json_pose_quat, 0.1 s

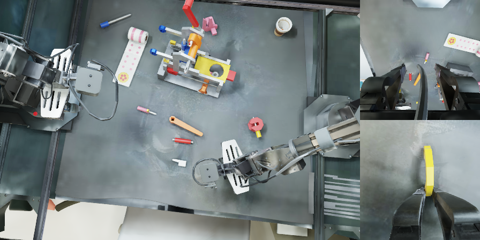R -167 -117 12, -7 26 -96, 95 32 2, 8. L -35 281 251, 0 -22 -98, 100 0 0, 48. Camera -196 22 919, 19 1 -98, 9 -100 1
{"right": {"position": [-0.167, -0.117, 0.012], "rotation": [0.106, -0.577, -0.805, -0.087], "gripper": 0.008}, "left": {"position": [-0.035, 0.281, 0.251], "rotation": [0.076, 0.701, 0.704, -0.079], "gripper": 0.048}}

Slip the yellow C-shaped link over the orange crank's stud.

{"right": {"position": [-0.168, -0.116, 0.021], "rotation": [0.107, -0.577, -0.805, -0.088], "gripper": 0.000}, "left": {"gripper": 0.049}}
